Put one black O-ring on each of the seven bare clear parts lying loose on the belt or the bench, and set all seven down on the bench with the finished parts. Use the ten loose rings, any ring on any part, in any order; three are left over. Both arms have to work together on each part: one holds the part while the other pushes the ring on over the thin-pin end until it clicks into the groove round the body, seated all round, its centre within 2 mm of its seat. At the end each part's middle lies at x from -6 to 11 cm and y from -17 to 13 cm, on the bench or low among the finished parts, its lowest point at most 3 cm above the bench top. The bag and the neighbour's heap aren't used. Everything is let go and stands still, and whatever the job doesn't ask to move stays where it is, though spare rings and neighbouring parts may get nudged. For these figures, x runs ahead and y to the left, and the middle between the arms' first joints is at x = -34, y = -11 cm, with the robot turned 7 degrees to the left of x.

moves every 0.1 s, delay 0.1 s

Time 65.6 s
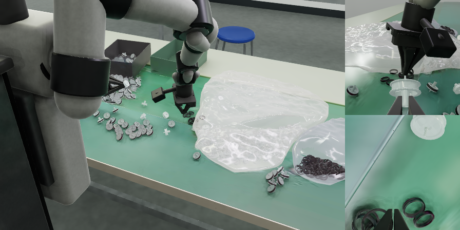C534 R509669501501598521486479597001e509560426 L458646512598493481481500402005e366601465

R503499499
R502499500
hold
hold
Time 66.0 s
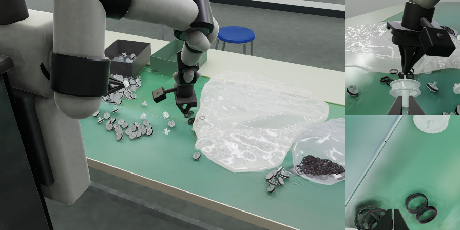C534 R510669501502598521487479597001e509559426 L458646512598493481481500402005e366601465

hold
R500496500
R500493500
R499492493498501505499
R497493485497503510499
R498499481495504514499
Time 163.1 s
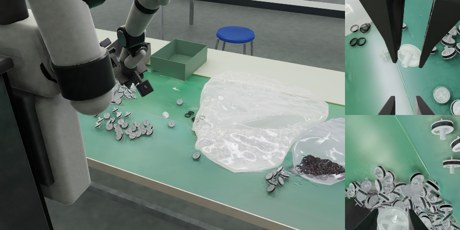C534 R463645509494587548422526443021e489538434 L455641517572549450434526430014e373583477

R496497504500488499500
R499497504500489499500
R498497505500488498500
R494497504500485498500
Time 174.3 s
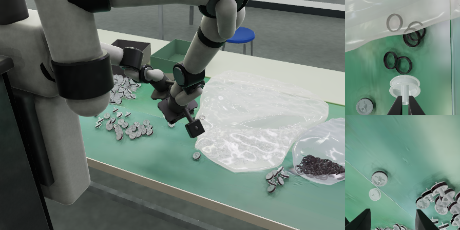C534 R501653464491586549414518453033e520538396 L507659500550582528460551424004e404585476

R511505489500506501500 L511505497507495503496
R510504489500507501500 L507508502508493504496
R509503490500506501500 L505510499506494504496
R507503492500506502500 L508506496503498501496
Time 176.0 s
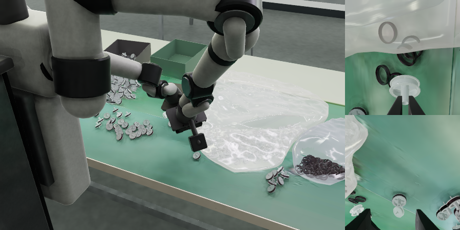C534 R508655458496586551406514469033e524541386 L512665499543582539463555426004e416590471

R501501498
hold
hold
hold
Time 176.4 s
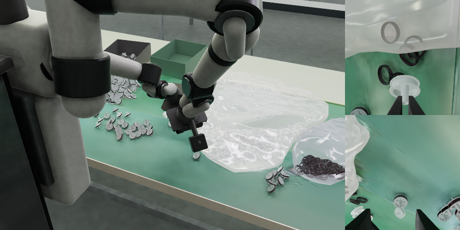C534 R508655457496586551406514470033e524541386 L512665500543581540463556426004e417590470

L502503500
L504505499
L505508498
L506508499
L506508499
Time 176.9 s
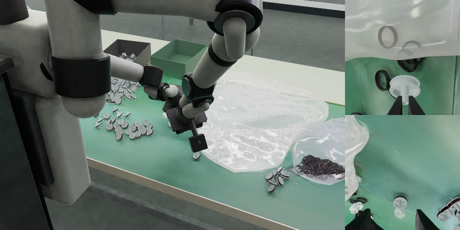C534 R508655457496586551406514470033e524541385 L513668500543581540463556426004e418591469

L505507499500500501496
L503503498
L502502498
L502504499
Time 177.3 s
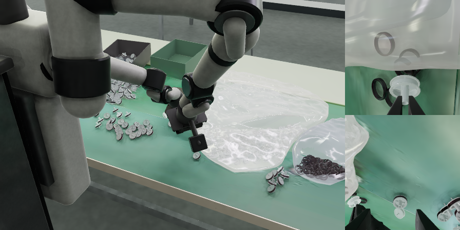C534 R508655457496586551406514470033e524541385 L515669500542581541463556426004e421592468

L502506499
L501505499
L501504498
L501503499
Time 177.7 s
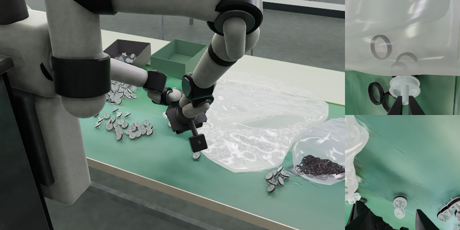C534 R508655457496586551406514470033e524541385 L515671500542581541463556426004e421593467

L501503499
L500502498
L499502498
L499502498
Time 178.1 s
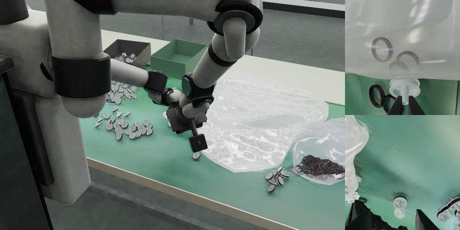C534 R508655457496586551406514470033e524541385 L516671500542581541463557426004e422593467

L499502498
L499502498
L499502498
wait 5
L499500500
L498500499501500501496
L496500498501501502496
L495501497502502502496
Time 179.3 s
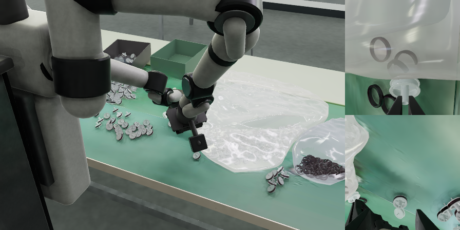C534 R508655457496586551406514470033e524541385 L515672499542581541462557427004e422593467

L494501498502502503496
L492503501502502504496
L489504501502502505496
L487505500502502505496
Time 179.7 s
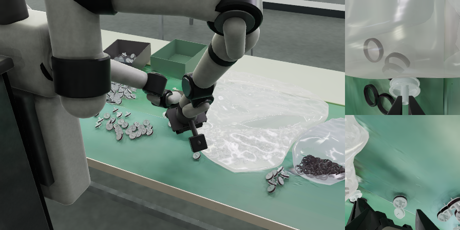C534 R508655457496586551406514470033e524541385 L515671498542581542459558429004e421592467

L485505500502502506496
L484504501503502506496
L483504503503502507496
L482504504503502507496
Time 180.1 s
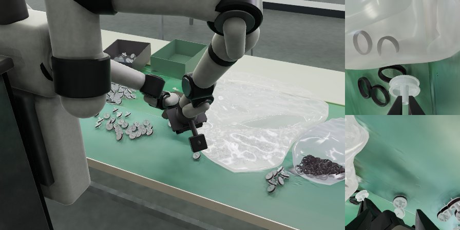C534 R508655457496586551406514470033e524541385 L511672497539581543453558434004e420591468

L484503504502502507496
L484503504502502506496
L487503504501501505496
L488503504501500504496
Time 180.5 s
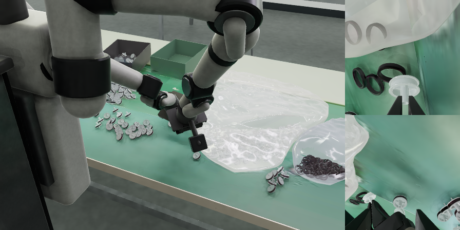C534 R508655457496586551406514470033e524541385 L509672497537582544448557437004e419589469

L490497503
L489492502
L489488501
L492486500
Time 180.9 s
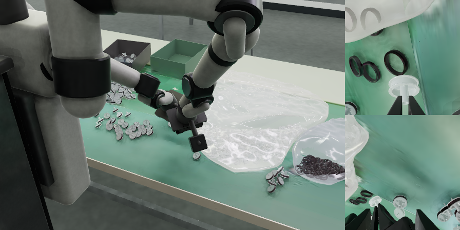C534 R508655457496586551406514470033e524541385 L505671497534583545446556437004e418588470

L495490502
L496495503
L497499502
L498499502
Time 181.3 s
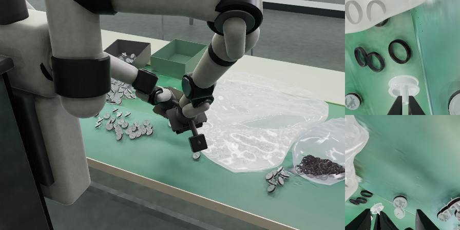C534 R508655457496586551406514470033e524541385 L504668497534583545446556437004e416586472

L498498502
L499498502
L499499502
hold
hold
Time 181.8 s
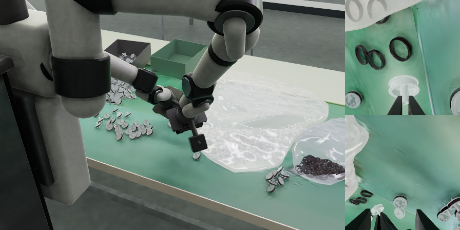C534 R508655457496586551406514470033e524541385 L504667498534583545446556437004e416585472

L499495500
L498491501
R501501505500503501500 L490484504497501496496
R501503509500505502500 L480482507494501493496
R501504517500505502500 L469482515493500490496
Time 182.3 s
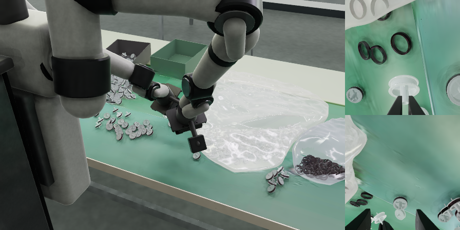C534 R508656458497586551404512474033e524542387 L500663496537584539447554435004e409582475

R502504523500505501500 L466483518494500489496
R500504523500505501500 L469486515494500490496
R499506525499505501500 L470486515494500490496
R500507530499506502500 L470484514493500488496
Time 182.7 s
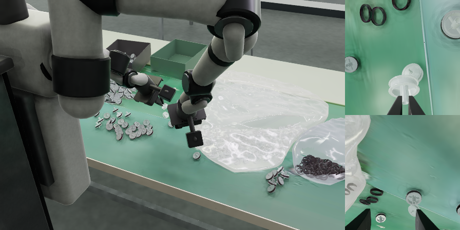C534 R509657466499586551402510482033e525546391 L488658501549582530453553429004e390578478

R499505528500504502500 L474487513494500490496
R498506527499505502500 L471489514493499490496
R500508528499507502500 L471487511491501487496
R499508532500508502500 L470487511490501485496
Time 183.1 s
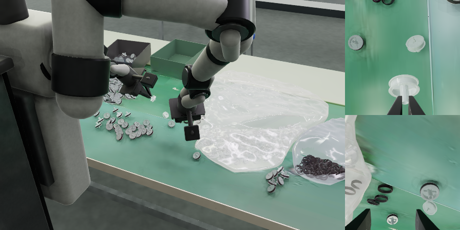C534 R510659476501586551401507490033e524550398 L479653505560577521459552425004e377574478

R497508530499507502500 L466492513489500486496
R498510525499507503500 L470494509488500487496
R498509524500508503500 L473494509489500487496
R498510520499508503500 L476495509489500487496
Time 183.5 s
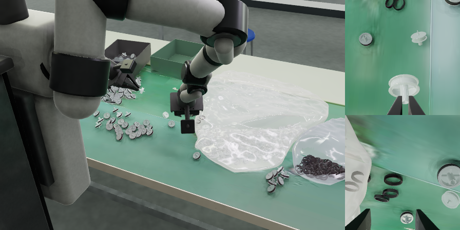C534 R512662489505586551400503503033e523556405 L468647509576564507469546417004e363571474

R497510517499507503500 L478496507489501487496
R497506511499504501500 L486499504493500492496
R498507509500504501500 L488499504494500492496
R499507510500504502500 L490496503493501490496
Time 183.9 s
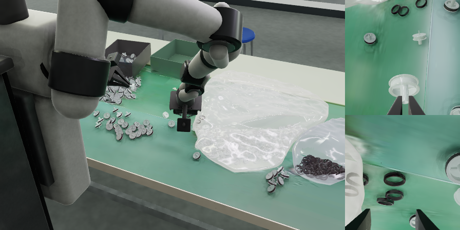C534 R512665493506587550401501511033e522561409 L462645510585553498473539412004e358573472

R499507509500504502500 L489497505493501491496
R497506508 L489500503493500493496
R497505507 L493498502494500493496
R498504506 L494498502495500493496
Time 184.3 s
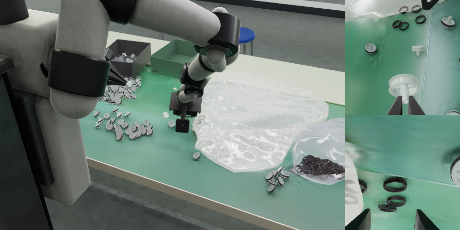C534 R512668495507587549401499515033e521563411 L459644512590543492476533409004e357575471

R498504506 L494499503496500494496
R498503506 L495500502497500496496
R497502505 L496499502497501495496
R497502505 L496497502496501493496
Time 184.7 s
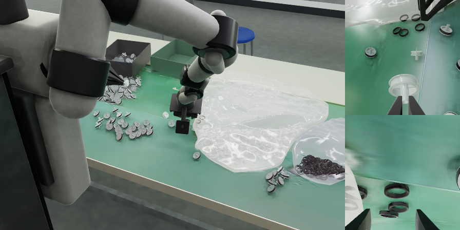C534 R512669496508587549401499516033e521565412 L457644512592538490478530407004e357578470

R498502506 L496499503495500494496
R498501505 L500500499497500496496
R496499504
R496498504 L501498501
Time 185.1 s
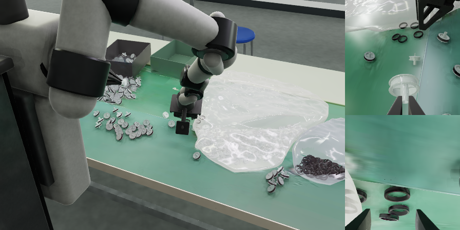C534 R513670496508587549401500516033e520566412 L455643513594532488479526406004e357580470

R496498504 L501498502
R497498503 L501498502
R499499502
hold
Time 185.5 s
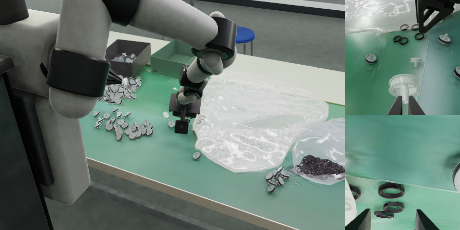C534 R512670497507587549401499516033e520566413 L455643513594532488479527406004e357580470

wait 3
R501503500
R502505500
R501510502
R500514503
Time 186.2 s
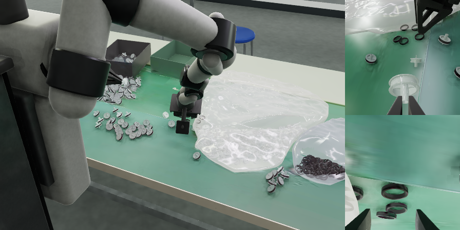C534 R513671498507587549401500515033e520567413 L455643513594531488479527406004e357580470

R499513504
R498511503
R498507502
R500506500
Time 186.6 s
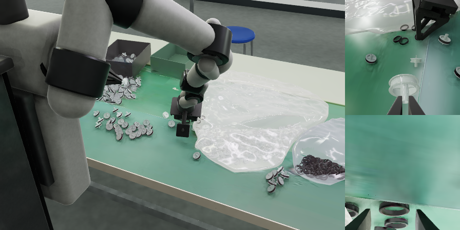C534 R513675499507587549401499515033e518570415 L455643513594531488479527406004e357580470

R500504499499501500483
R501502499499501500483
R500501499500501500491
R499502499500500500492
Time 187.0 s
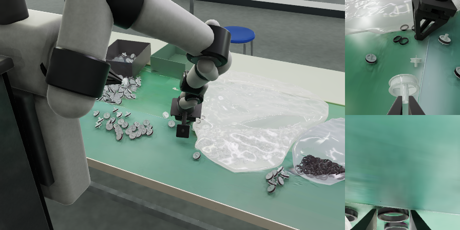C534 R513676500507587549401499515024e518571416 L455643513594531488479527406004e357580470

R500502499500500500492
R500502499499500500492
R500501499
hold
R499495497
R499489495
R500483495
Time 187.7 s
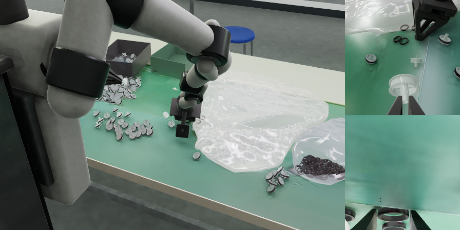C534 R511675500506587549401499515024e518570415 L455643513594531488479527406004e357580470

R507482493
R508489494
R506496496
R504500497
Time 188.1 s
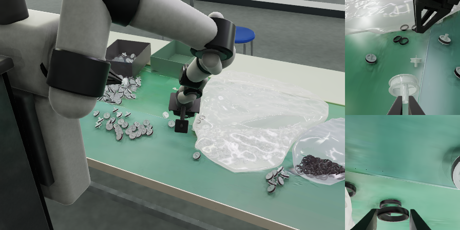C534 R511670499506587550401499514024e520566413 L455643513594531488479527406004e357580470

R504500497
R504500497
R504500497
R503500498
hold
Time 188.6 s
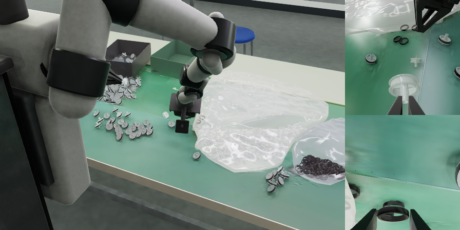C534 R512670498507587549401499515024e520566413 L455643513594531488479527406004e357580470

hold
hold
R500497500
R500495500
R500491500499503504490
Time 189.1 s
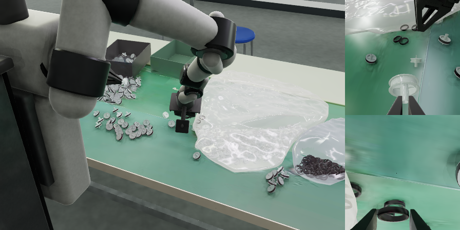C534 R512669498507587549401499515024e520565413 L455643513594531488479527406004e357580470

R500487501497506507490
R496483505494509511490
R491479510493511514490
R485479514493512515490
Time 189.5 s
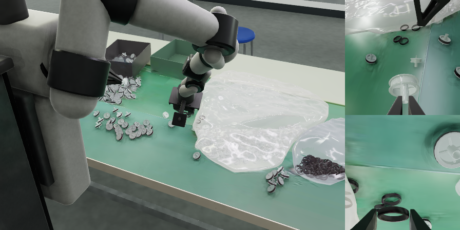C534 R510665497500591542404488525024e520563413 L455643513594531488479527406004e357580470

R478481516493511515490
R472482518493511515490
R472482519493511514490
R473485517493511514490
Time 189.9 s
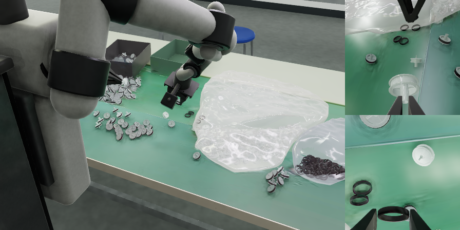C534 R503657503487594533414473544024e519563417 L455643513594531488479527406004e357580470

R473487516493511515490
R474490514493511516490
R474493512492511516490
R475494510492511515490
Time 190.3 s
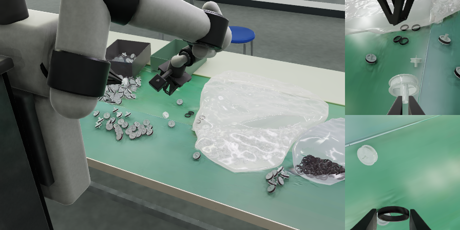C534 R493651509470592526432460562024e516565422 L455643513594531488479527406004e357580470

R475494510492511515490
R477494509492511516490
R478496507492511516490
R479497506492511515490
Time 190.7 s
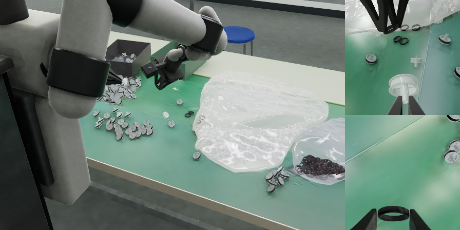C534 R485647512454586522452455576024e514568424 L455643513594531488479527406004e357580470

R480497506492512515490
R482497506492512515490
R483498504492512515490
R483499503491512515490
